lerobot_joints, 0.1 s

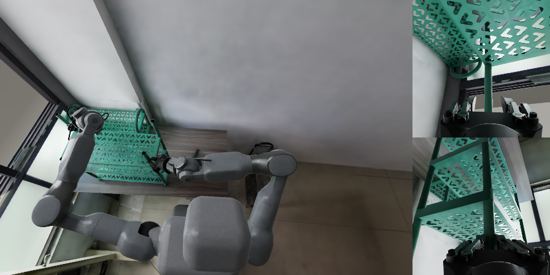R joints 62 76 -67 112 -40 23 -33, 354 285 507, 34 73 -60, -91 42 0, 17. L joints -84 -23 101 -81 37 -21 86, 513 698 577, 31 72 -62, -92 40 0, 46. Camera 25 -3 1383, 48 0 -88, 4 -100 2
{"right_j1.pos": 62.2, "right_j2.pos": 75.9, "right_j3.pos": -67.2, "right_j4.pos": 111.8, "right_j5.pos": -39.6, "right_j6.pos": 23.1, "right_j7.pos": -33.1, "right_grip.pos": 20, "left_j1.pos": -84.1, "left_j2.pos": -22.7, "left_j3.pos": 100.6, "left_j4.pos": -81.4, "left_j5.pos": 37.1, "left_j6.pos": -21.0, "left_j7.pos": 85.6, "left_grip.pos": 52}

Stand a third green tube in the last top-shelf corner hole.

{"right_j1.pos": 62.1, "right_j2.pos": 75.6, "right_j3.pos": -67.0, "right_j4.pos": 112.0, "right_j5.pos": -39.5, "right_j6.pos": 23.2, "right_j7.pos": -33.3, "right_grip.pos": 52, "left_j1.pos": -84.1, "left_j2.pos": -22.7, "left_j3.pos": 100.6, "left_j4.pos": -81.4, "left_j5.pos": 37.1, "left_j6.pos": -21.0, "left_j7.pos": 85.6, "left_grip.pos": 51}
